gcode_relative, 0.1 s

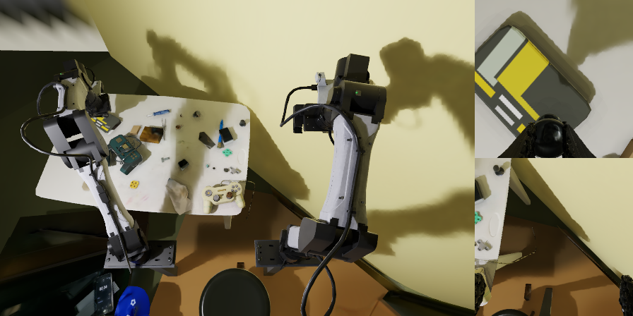R 278 -265 312, 47 3 -88, 1 -100 -3, 94. L 501 438 69, 29 8 -95, 24 -97 -1, 20. Camera -137 -45 862, 49 -3 -87, -1 -100 3

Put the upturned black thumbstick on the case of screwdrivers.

T2 G91 G1 X0.0 Y-0.3 Z-2.7 A-0.1 B0.2 C0.0 S16.5
